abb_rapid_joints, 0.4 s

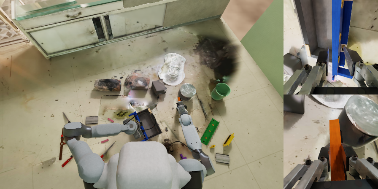R joints -58 60 13 75 13 -26 2, 574 -375 123, 74 -10 -67, 17 -93 33, 20. L joints 13 -52 65 -109 47 19 57, 352 6 177, 28 -25 -93, -39 85 -34, 28. Camera 46 15 1509, 41 -2 -91, 0 -100 2
T_ROB_R: MoveAbsJ [-58.2,60.2,13.0,74.7,13.5,-26.1,2.2], vmax, fine, tool0;
T_ROB_R: g_MoveTo 20.0;
T_ROB_L: MoveAbsJ [13.3,-52.4,65.2,-109.2,46.6,18.9,56.9], vmax, fine, tool0;
T_ROB_L: g_MoveTo 28.1;

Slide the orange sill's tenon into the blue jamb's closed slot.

T_ROB_R: MoveAbsJ [-58.3,60.0,13.3,74.8,13.5,-26.1,2.3], vmax, fine, tool0;
T_ROB_R: g_MoveTo 5.6;
T_ROB_L: g_MoveTo 28.9;
